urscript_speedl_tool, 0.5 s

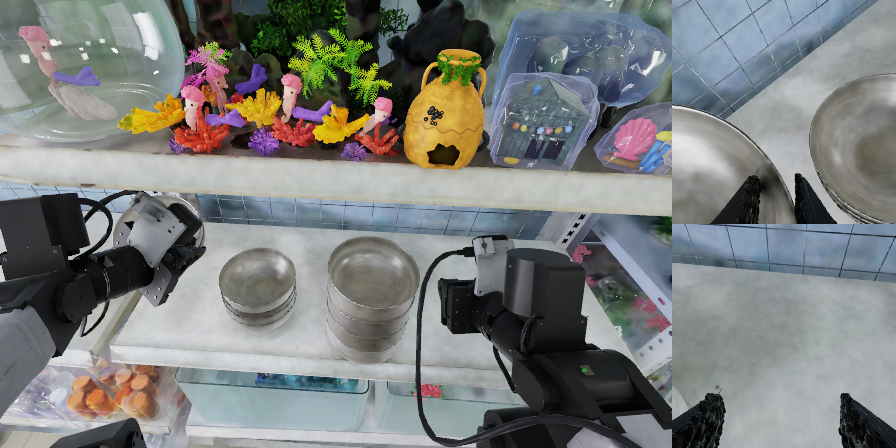R 205 431 324, -6 54 84, 100 0 7, 58. L -208 382 351, 43 46 78, 74 31 -59, 20. Camera 555, 1 68 73, 100 -2 0

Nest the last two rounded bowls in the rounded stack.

speedl(in_tool([0.000, 0.000, 0.000, 0.01, 0.00, 0.00]), a=5) # right
rq_move(96) # right
speedl(in_tool([0.000, 0.000, 0.000, 0.00, 0.00, 0.00]), a=5) # left
rq_move(255) # left
